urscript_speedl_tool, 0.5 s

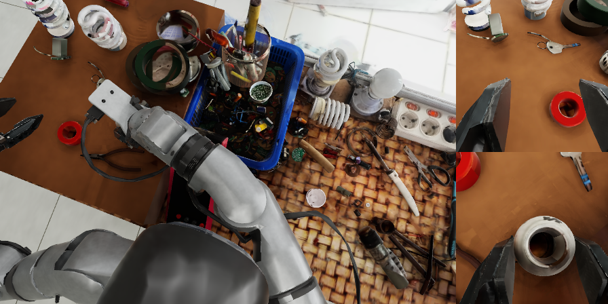R -200 572 192, -51 79 33, 59 4 81, 46. L -353 489 184, 42 52 74, 87 -1 -49, 55. Camera 689, 0 98 22, 100 0 0

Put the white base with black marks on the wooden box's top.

speedl(in_tool([0.000, -0.002, 0.001, 0.00, 0.00, 0.01]), a=5) # right
rq_move(67) # right
speedl(in_tool([0.000, 0.000, 0.000, 0.00, 0.00, 0.00]), a=5) # left
rq_move(77) # left
